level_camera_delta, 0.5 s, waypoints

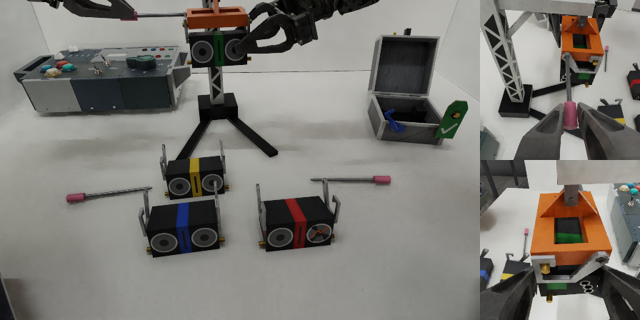R -1 127 468, -93 35 -14, -15 2 99, 54. L -168 81 462, 87 47 16, 18 0 -98, 11. Camera 315, -1 61 79, 100 2 0

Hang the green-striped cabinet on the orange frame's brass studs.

R500500500500500500459 L519499503499500499492
